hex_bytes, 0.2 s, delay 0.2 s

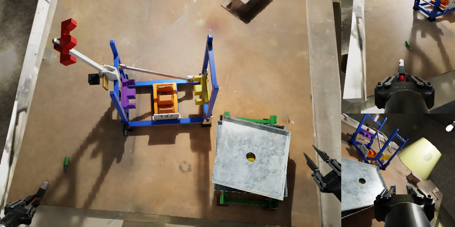R 406 927 199, -42 30 86, 57 -64 51, 31. L -447 1128 89, 23 76 61, 93 0 -36, 18. Camera 1149, 0 95 32, 100 0 0

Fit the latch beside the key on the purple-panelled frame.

800800800800800800B2393F84F7988338027CFFFF
